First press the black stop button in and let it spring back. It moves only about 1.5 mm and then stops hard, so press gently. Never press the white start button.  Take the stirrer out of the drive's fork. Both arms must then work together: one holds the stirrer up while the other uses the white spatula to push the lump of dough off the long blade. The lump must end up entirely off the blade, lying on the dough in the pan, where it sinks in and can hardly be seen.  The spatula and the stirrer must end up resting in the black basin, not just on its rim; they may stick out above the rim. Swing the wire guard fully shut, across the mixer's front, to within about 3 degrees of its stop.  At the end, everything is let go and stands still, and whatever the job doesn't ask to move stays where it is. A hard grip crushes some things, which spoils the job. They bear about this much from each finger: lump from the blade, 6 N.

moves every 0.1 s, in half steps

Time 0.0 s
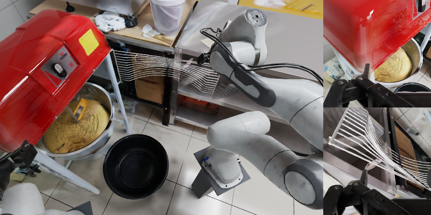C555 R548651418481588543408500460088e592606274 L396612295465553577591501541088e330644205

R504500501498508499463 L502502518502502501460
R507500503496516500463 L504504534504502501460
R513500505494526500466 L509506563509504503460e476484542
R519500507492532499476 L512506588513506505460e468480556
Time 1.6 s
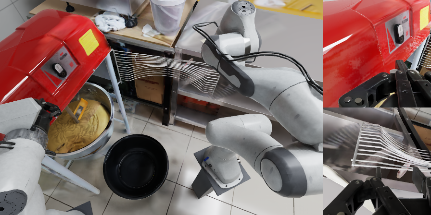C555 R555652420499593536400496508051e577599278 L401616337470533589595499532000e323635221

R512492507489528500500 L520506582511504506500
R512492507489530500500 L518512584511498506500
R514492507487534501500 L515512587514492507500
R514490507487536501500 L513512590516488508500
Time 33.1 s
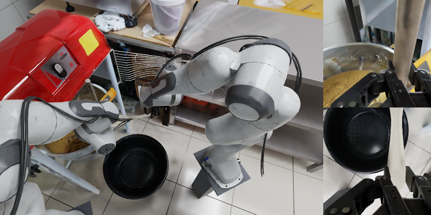C555 R480720386474596492483504599028e553580325 L407697395462528588593511536024e405582275

R470502519 L499474508
R470500517 L499472508499502502490
R470500517 L501472509
R474500518 L501474509
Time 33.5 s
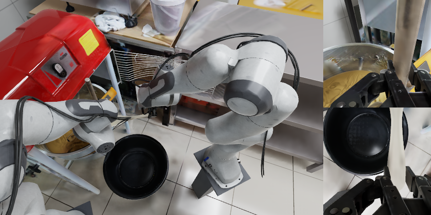C555 R477720386474596492483504599028e552580328 L407696395463529588593511536024e403582274

R478500518 L502478507
R485498518 L502482507
R487498517 L502486505
R489498517 L502488505
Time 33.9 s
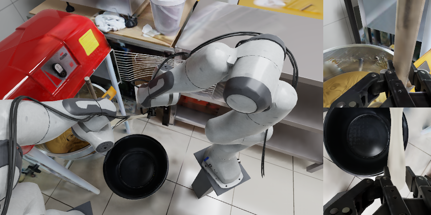C555 R476721386474596492484504599028e552580330 L407694396463529588593512535024e402581273

R489498517 L502490505
R491498514 L503494503
R495498509 L503496503
R496500505 L506498502
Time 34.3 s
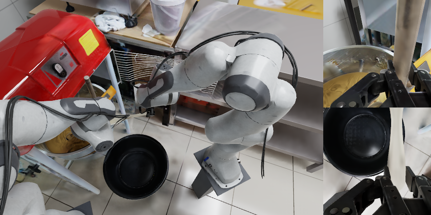C555 R475720388474596494485502599028e552580331 L407693396463529588593512535024e401581273

L504500501
hold
hold
hold
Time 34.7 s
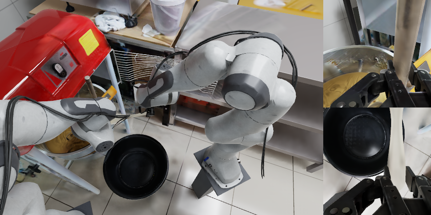C555 R474720388474596494485502599028e552580332 L407693396463529588593512535024e401581273

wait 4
R490496509498496499490
R480492518496490499490
R468490529493488497490
R461490530488486498490
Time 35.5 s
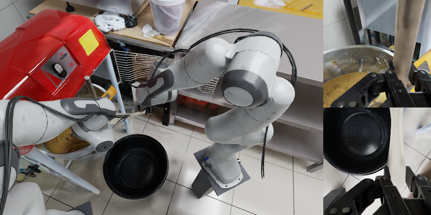C555 R472719392476597494480501598028e552580336 L407693396463529588593512535024e401581273

R443496528487490500490
R428502527487494501490
R438518513489498502490
R453532506489500502490
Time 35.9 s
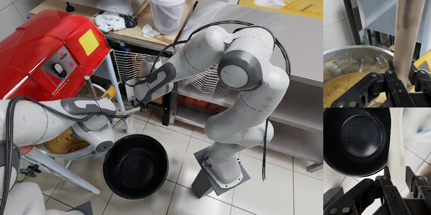C555 R465719396478597492477503597028e553582349 L407693396463529588593512535024e401581273

R471544502490500503490
R479550499493500502490
R482550497495500502490
R482550497
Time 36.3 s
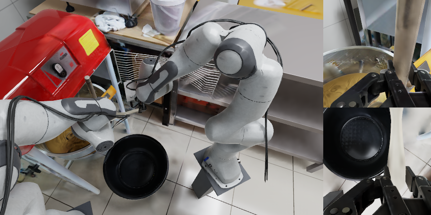C555 R462725397477597489477505597028e553585360 L407693396463528588593513535024e401581273

R479536494
R475524493
R466512489
R462506488
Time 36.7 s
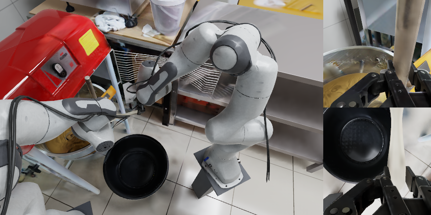C555 R460728397477597488476506597028e552588365 L407693396462528588593513535024e402581274

R460502487 L504498500
R467502490 L504498500
R476504491 L504498500
R481506493
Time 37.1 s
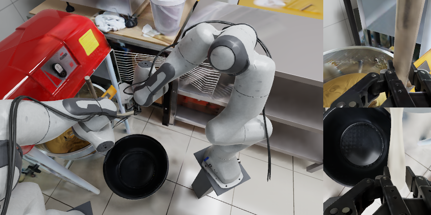C555 R455727395476596489477506597028e550588366 L408693397463528589593512535024e402581273

R483508494
R481508493
R480508490 L497502497
R486508493 L497502497
